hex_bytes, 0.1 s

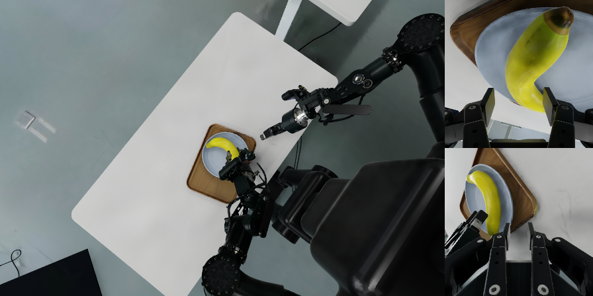R 173 801 148, -53 81 -23, 75 58 32, 28. L 49 834 77, -18 79 59, -73 29 -62, 56. Camera 909, 1 99 12, 100 -1 0

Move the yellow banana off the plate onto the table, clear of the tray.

8048027FD800800800AFE8088028898008008005B1
